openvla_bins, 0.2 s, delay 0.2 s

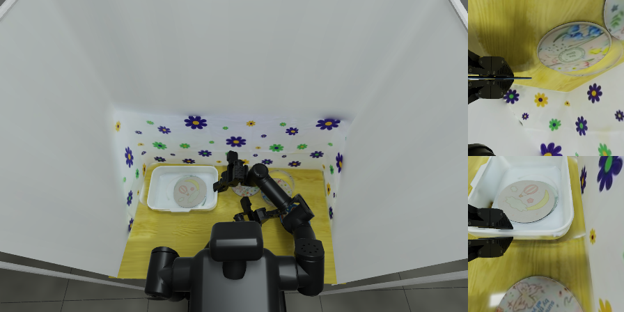R -87 175 1374, -46 44 77, 89 22 40, 14. L 244 277 1291, 85 -4 52, 41 -57 -71, 5. Camera 1349, -1 -49 -87

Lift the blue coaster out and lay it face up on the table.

128 128 128 128 128 128 16 124 135 138 127 128 128 37
